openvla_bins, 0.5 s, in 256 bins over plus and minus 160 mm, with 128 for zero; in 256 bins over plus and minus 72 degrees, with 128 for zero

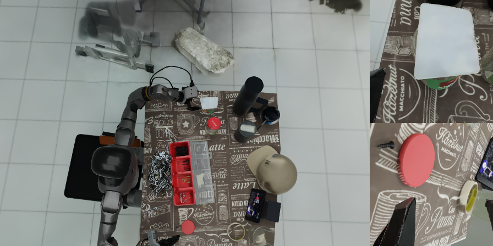R -43 524 1301, 71 -30 63, 45 -49 -74, 48. L 63 -111 1372, 79 8 61, 10 96 -24, 81. Camera 1476, -1 -25 -97

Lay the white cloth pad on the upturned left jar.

128 128 128 128 128 128 150 127 128 128 128 128 128 255
